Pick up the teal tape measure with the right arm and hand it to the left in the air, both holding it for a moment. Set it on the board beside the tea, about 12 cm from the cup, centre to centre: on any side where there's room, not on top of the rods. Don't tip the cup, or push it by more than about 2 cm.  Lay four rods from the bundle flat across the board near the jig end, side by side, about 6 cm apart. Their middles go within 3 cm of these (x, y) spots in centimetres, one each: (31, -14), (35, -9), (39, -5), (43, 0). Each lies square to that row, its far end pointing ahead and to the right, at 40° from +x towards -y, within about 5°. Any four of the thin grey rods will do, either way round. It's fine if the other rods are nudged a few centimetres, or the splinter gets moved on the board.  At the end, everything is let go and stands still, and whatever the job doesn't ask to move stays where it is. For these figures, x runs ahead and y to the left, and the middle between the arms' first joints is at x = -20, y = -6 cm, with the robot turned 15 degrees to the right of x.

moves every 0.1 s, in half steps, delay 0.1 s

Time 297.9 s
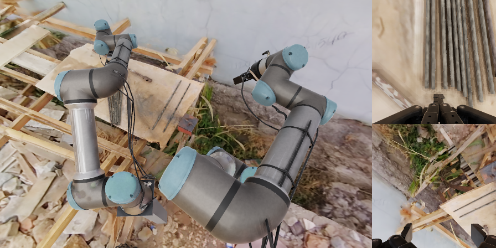C560 R565669407474582551411500455087 L389739496500600500401500486000

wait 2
L502502501
L504502502
L504504500
L506506500
L506508500
L506506500
L504506502
L502508501
L500508500
L500510500
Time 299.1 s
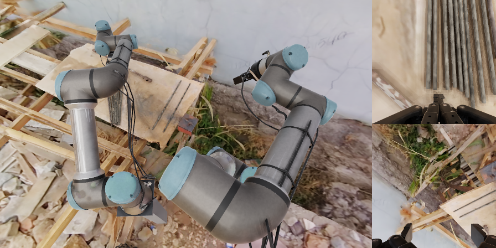C560 R565669407474582551411500455087 L390740496500600500401500486000

L500508500
L500508500
L500508500
L500510500
L500508500
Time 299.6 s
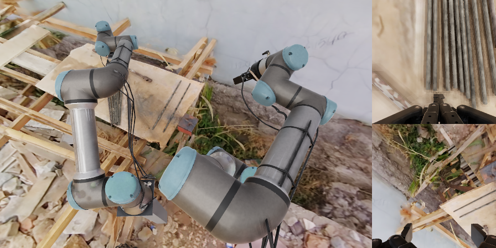C560 R565669407474582551411500455087 L390741496500600500401500486000

L500508500
L500508500
L500510500
L500508500
L500510500
